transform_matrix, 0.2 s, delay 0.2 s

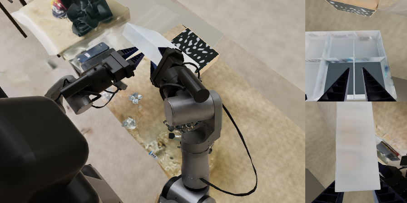R 460 94 277, 38 74 -56, -74 -12 -66, 46. L 470 180 200, 99 -7 -11, 4 97 -23, 29. Camera 173 -202 958, 24 26 -94, 74 -67 0
right matrix: 0.555 -0.742 0.376 0.460 -0.663 -0.121 0.739 0.094 -0.503 -0.659 -0.559 0.277; gripper: 0.046
left matrix: -0.121 0.044 0.992 0.470 -0.228 0.971 -0.071 0.180 -0.966 -0.234 -0.108 0.200; gripper: 0.029

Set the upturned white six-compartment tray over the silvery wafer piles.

right matrix: 0.623 -0.637 0.454 0.460 -0.647 -0.094 0.757 0.093 -0.439 -0.765 -0.471 0.274; gripper: 0.000
left matrix: -0.138 -0.016 0.990 0.447 -0.161 0.987 -0.007 0.228 -0.977 -0.161 -0.139 0.192; gripper: 0.030
